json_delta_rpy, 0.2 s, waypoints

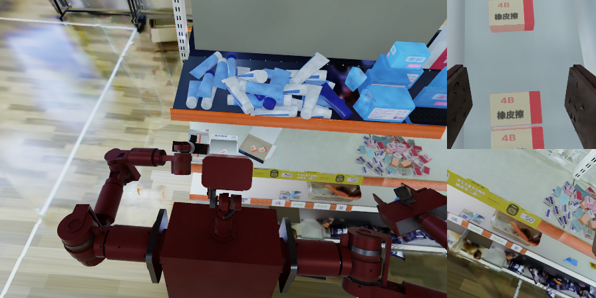R 180 -479 337, 77 1 -64, 31 -88 36, 74. L 481 152 52, 56 -2 -83, -3 -100 0, 47. Camera -167 -1 1029, 55 2 -83, 7 -100 2

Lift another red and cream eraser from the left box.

{"right": {"position": {"x": -0.1, "y": 0.0, "z": 0.2}, "rotation": {"roll": 0.0, "pitch": -0.1, "yaw": 0.0}}, "left": {"position": {"x": -0.6, "y": 0.9, "z": -13.0}, "rotation": {"roll": 0.2, "pitch": 0.7, "yaw": 1.6}}}
